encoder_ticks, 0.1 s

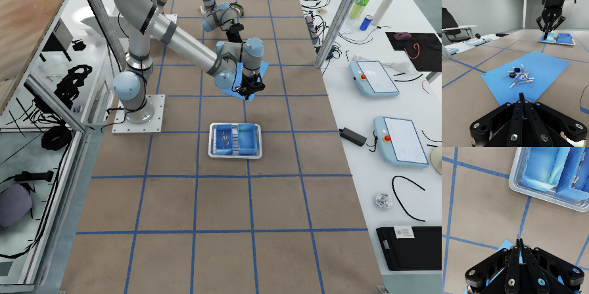R joints 82 -73 109 -127 -90 67, 559 -319 73, -1 0 -100, -97 -26 1, 5. L joints -90 -131 -125 19 41 50, 554 42 16, 36 -75 -56, -90 -43 0, 0. Camera 419 -1112 993, 0 48 -88, 100 -1 0
2976,1222,3289,600,1028,2805,5,1025,558,624,2259,2516,2614,0

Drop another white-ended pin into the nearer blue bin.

2833,1174,3348,590,1030,2788,0,1025,558,624,2259,2516,2614,0
